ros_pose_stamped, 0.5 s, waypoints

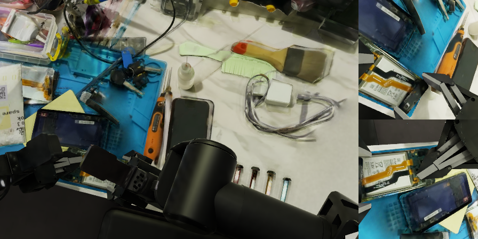R 206 173 24, 10 49 -87, 98 -21 0, 64. L 209 277 24, 34 -48 -81, -82 -57 0, 0. Camera 163 39 857, 22 5 -97, 24 -97 0
right_pose: {position: {x: 0.2059, y: 0.1732, z: 0.0235}, orientation: {x: -0.750, y: -0.609, z: -0.201, w: 0.162}}
right_gripper: {position: 0.0644}
left_pose: {position: {x: 0.2087, y: 0.2769, z: 0.0236}, orientation: {x: 0.843, y: -0.442, z: 0.273, w: 0.141}}
left_gripper: {position: 0.0000}

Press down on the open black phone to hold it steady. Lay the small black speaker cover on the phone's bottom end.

right_pose: {position: {x: 0.2053, y: 0.1729, z: 0.0147}, orientation: {x: -0.748, y: -0.610, z: -0.201, w: 0.164}}
right_gripper: {position: 0.0556}
left_pose: {position: {x: 0.2057, y: 0.2785, z: 0.0209}, orientation: {x: 0.845, y: -0.440, z: 0.269, w: 0.140}}
